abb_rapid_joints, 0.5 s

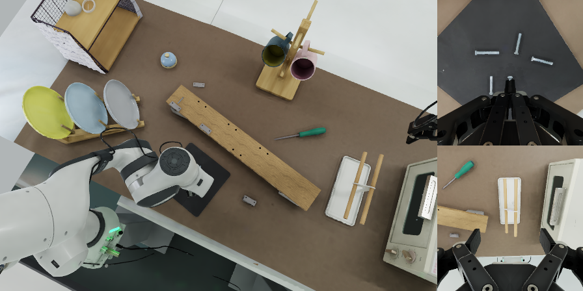R joints -1 6 6 -79 -2 82 6, 565 -369 381, -5 -5 -100, 0 -100 5, 88. L joints -28 -15 -19 -157 -9 143 19, 290 153 38, -1 -1 -100, -81 -59 1, 3. Camera 228 16 979, 23 10 -97, 41 -91 0
T_ROB_R: MoveAbsJ [-1.5,6.3,5.9,-78.8,-2.4,81.8,5.9], vmax, fine, tool0;
T_ROB_R: g_MoveTo 87.6;
T_ROB_L: MoveAbsJ [-28.1,-15.3,-19.1,-157.2,-9.5,143.0,18.6], vmax, fine, tool0;
T_ROB_L: g_MoveTo 2.8;

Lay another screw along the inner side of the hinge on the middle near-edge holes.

T_ROB_L: MoveAbsJ [-20.4,-13.0,-17.5,-144.9,-5.3,133.2,8.9], vmax, fine, tool0;
T_ROB_L: g_MoveTo 0.1;
